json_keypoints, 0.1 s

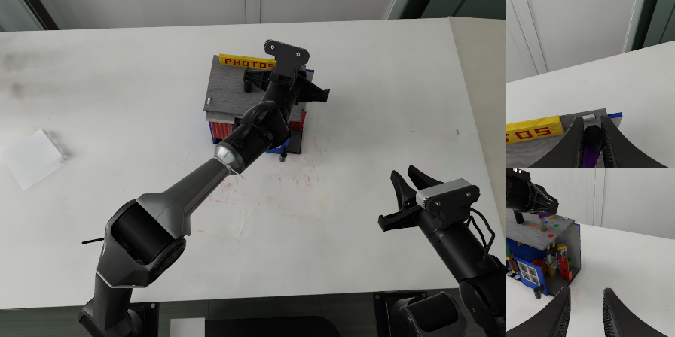R 223 -231 304, 89 25 -38, 27 -96 -1, 25. L 478 -63 250, 82 -29 -50, -33 -94 0, 12. Camera 4 38 957, 35 -2 -94, -3 -100 1
{"right": {"points": [115.7, -262.0, 349.9, 216.5, -210.0, 304.6, 228.6, -252.9, 304.3]}, "left": {"points": [380.4, -28.5, 310.1, 473.0, -78.2, 250.0, 483.7, -47.7, 250.0]}}

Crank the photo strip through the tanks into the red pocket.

{"right": {"points": [115.7, -261.9, 349.9, 216.4, -209.8, 304.7, 228.6, -253.1, 304.4]}, "left": {"points": [379.7, -28.0, 312.1, 474.8, -71.3, 252.2, 481.3, -52.3, 252.2]}}
